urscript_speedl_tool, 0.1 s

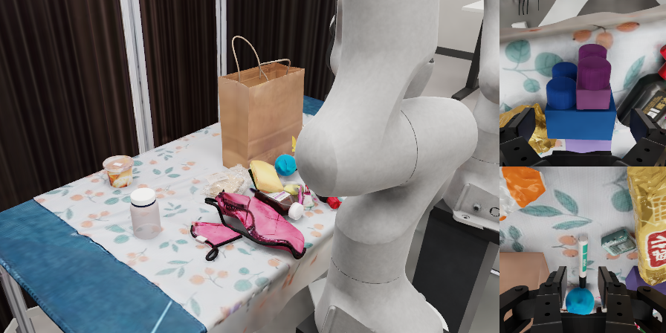R 246 533 1180, -44 78 -44, 70 0 -71, 30. L 271 545 966, -21 94 26, -78 0 -63, 85. Camera 616, 0 49 87, 100 -1 0

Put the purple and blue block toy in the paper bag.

speedl(in_tool([0.000, 0.000, 0.000, 0.00, 0.00, 0.00]), a=5) # right
rq_move(164) # right
speedl(in_tool([-0.004, -0.001, 0.059, 0.00, 0.00, 0.00]), a=5) # left
rq_move(0) # left
